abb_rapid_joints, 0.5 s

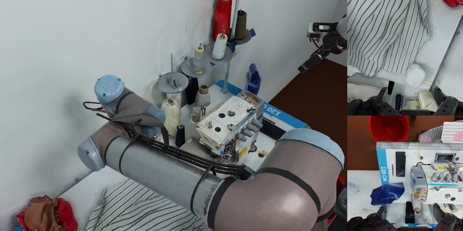R joints -72 -53 -113 -78 81 15, 369 -369 422, 47 -2 -88, -2 100 -3, 88. L joints -84 -109 -84 -73 74 80, 655 157 243, 9 -28 -96, 97 26 1, 88. Camera 86 574 1038, 49 -52 -70, -72 -69 0
T_ROB_R: MoveAbsJ [-71.9,-52.9,-112.9,-78.3,80.9,15.5], vmax, fine, tool0;
T_ROB_R: g_MoveTo 87.6;
T_ROB_L: MoveAbsJ [-84.4,-109.3,-83.8,-73.2,73.8,80.5], vmax, fine, tool0;
T_ROB_L: g_MoveTo 87.6;

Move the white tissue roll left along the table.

T_ROB_L: MoveAbsJ [-88.7,-123.4,-74.4,-72.9,76.0,93.3], vmax, fine, tool0;
